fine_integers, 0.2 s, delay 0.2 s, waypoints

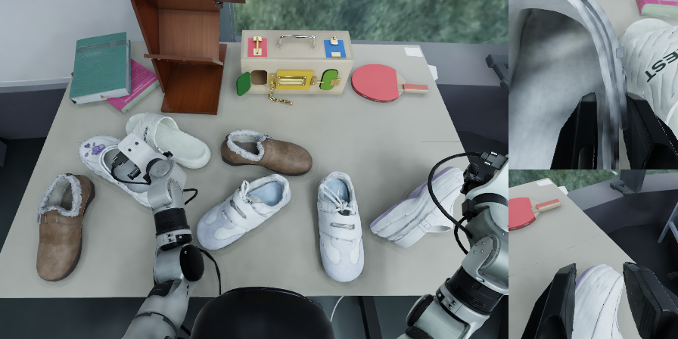R 374 -417 196, 84 -41 -36, -44 -90 0, 34. L 431 317 70, 52 68 -51, 82 -57 6, 15. Camera 89 6 688, 47 3 -88, 7 -100 0
37384,-41734,19634,23360,-5433,16025,3416,43134,31705,6985,-21364,-11552,-12524,1479

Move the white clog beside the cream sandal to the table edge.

37393,-41733,19638,23355,-5439,16040,3358,43432,34732,13485,-22256,-9668,-13908,0
